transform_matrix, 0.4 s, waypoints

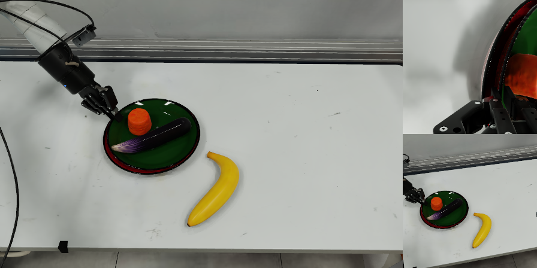R 456 266 48, 7 -63 -77, 8 -77 63, 13. Camera 102 -203 657, 54 31 -78, 50 -86 0
matrix: 0.994 0.084 0.074 0.456 0.112 -0.769 -0.629 0.266 0.004 0.633 -0.774 0.048; gripper: 0.013

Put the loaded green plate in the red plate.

matrix: 0.995 0.085 0.054 0.457 0.100 -0.908 -0.408 0.269 0.014 0.411 -0.911 0.058; gripper: 0.024
